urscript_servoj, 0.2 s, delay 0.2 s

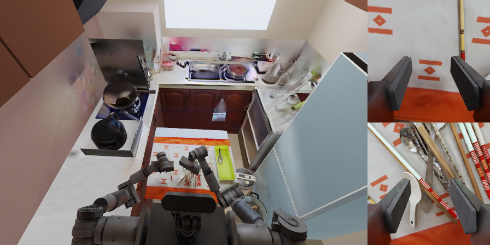R joints 143 -112 -112 -67 2 113 60, 457 -7 83, 17 4 -99, -46 -88 -11, 36. L joints -119 -93 148 -107 -19 123 -72, 435 182 84, 12 6 -99, 10 -99 -5, 36. Camera -110 5 1261, 66 3 -75, 5 -100 0
servoj([2.4892, -1.9574, -1.9563, -1.1607, 0.0368, 1.9665, 1.0410]) # right
rq_move(140) # right
servoj([-2.0798, -1.6279, 2.5896, -1.8651, -0.3242, 2.1461, -1.2566]) # left
rq_move(140) # left

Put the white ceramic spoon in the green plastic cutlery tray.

servoj([2.5824, -1.9992, -2.2099, -1.0438, 0.3413, 1.9304, 1.4236]) # right
rq_move(139) # right
servoj([-2.1239, -1.4471, 2.4651, -1.9801, -0.4226, 2.0879, -1.0548]) # left
